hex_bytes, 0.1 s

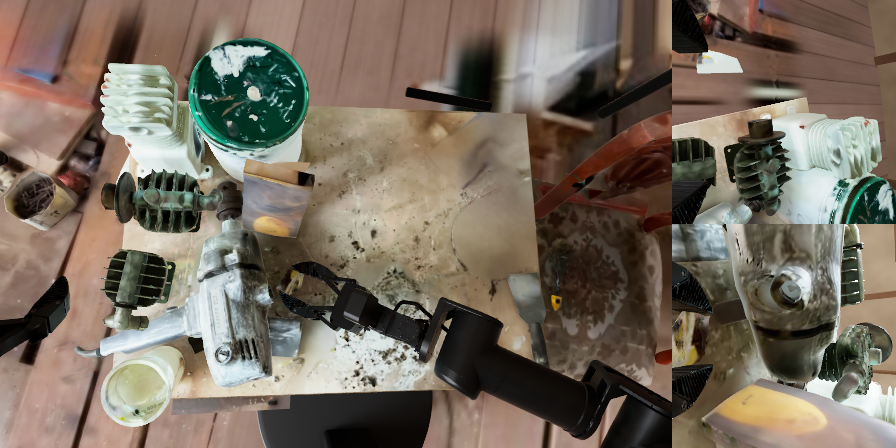R 12 827 28, -81 46 36, 40 1 92, 46. L -337 604 37, 13 74 65, 98 0 -20, 105. Camera 859, 11 98 17, 99 -12 0

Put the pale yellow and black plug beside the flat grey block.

8037E181C80B8077EEFFF800800800800800800000
